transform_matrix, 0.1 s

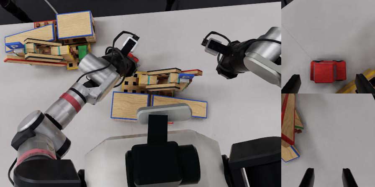R 323 -283 175, 15 19 -97, 84 -54 3, 42. L 398 44 42, 37 -34 -87, -67 -75 1, 85. Camera 82 21 1224, 15 -2 -99, -10 -100 0
right matrix: 0.517 0.842 0.154 0.323 0.820 -0.539 0.191 -0.283 0.244 0.028 -0.969 0.175; gripper: 0.042
left matrix: 0.647 -0.667 0.370 0.398 -0.575 -0.745 -0.338 0.044 0.501 0.006 -0.865 0.042; gripper: 0.085

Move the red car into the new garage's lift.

right matrix: 0.518 0.842 0.154 0.323 0.820 -0.539 0.192 -0.283 0.245 0.027 -0.969 0.175; gripper: 0.043
left matrix: 0.648 -0.667 0.369 0.405 -0.575 -0.745 -0.337 0.036 0.500 0.006 -0.866 0.027; gripper: 0.086
